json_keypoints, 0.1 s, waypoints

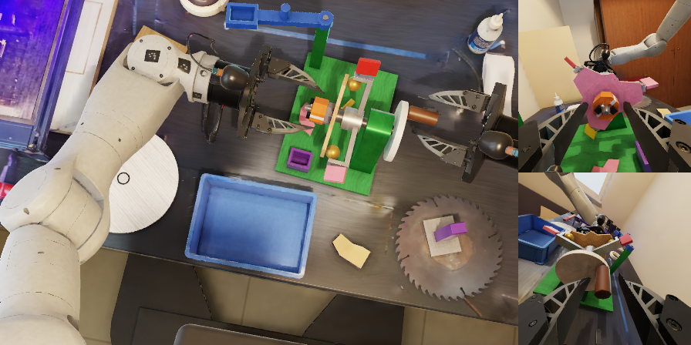R 454 -185 161, 27 90 -33, 87 -8 49, 51. L 447 -23 132, -9 -100 0, -98 9 -15, 63. Camera 107 1 1068, 23 4 -97, 18 -98 0
{"right": {"points": [421.0, -294.1, 199.7, 423.2, -182.5, 143.0, 484.6, -188.5, 178.0]}, "left": {"points": [457.8, 96.3, 131.6, 406.1, -19.5, 125.2, 487.4, -27.0, 137.8]}}

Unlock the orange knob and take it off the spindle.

{"right": {"points": [421.4, -294.6, 199.9, 424.0, -183.2, 143.6, 484.2, -188.9, 178.0]}, "left": {"points": [457.0, 91.4, 130.7, 405.5, -24.3, 124.2, 486.4, -31.9, 136.5]}}
